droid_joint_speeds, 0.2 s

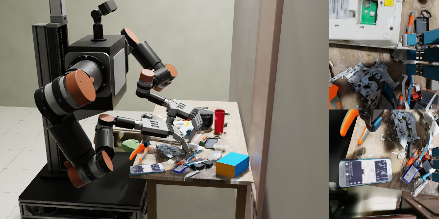R joints 116 -93 -10 100 -50 -93 -95, 276 -95 81, -16 6 -99, -92 35 17, 141, tips -101 -34 149, -162 -198 129, -135 -219 124, -105 -237 123. L joints -133 -105 -160 -91 -154 -102 83, 368 54 81, -21 1 -98, 93 32 -20, 37, tips -102 64 136, -98 114 134, -72 129 133, -42 140 125. Camera 477 -1714 864, -10 93 -34, 99 10 0

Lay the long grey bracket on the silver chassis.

[-0.16, -0.11, -0.10, -0.09, -0.17, -0.21, 0.02, 0.01, 0.000, 0.000, 0.000, 0.000, 0.000, 0.000, 0.000, 0.000, 0.000, 0.000, 0.000, 0.000, -0.01, 0.01, 0.05, -0.04, -0.05, 0.09, 0.10, 0.72, 0.000, 0.000, 0.000, 0.000, 0.000, 0.000, 0.000, 0.000, 0.000, 0.000, 0.000, 0.000]
